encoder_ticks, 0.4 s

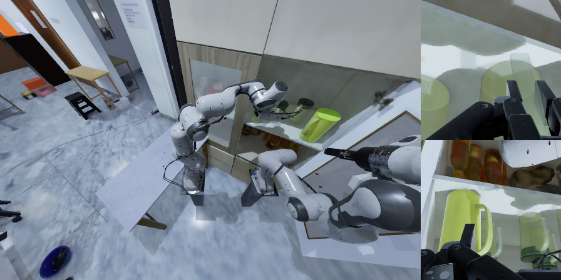R joints 9 -92 5 -92 -18 39 7, -164 -380 661, 62 -16 -76, 26 97 0, 89. L joints -28 -4 -40 -101 17 109 -64, 285 -225 466, 37 -6 -93, 15 99 0, 21. Camera -454 136 1104, 63 2 -78, 2 -100 -1
2154,1006,2105,999,1840,2492,2122,89,1731,2007,1594,904,2246,3286,1314,21

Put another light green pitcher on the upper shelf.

2154,1006,2105,999,1840,2492,2122,89,1730,2006,1594,902,2245,3287,1313,52
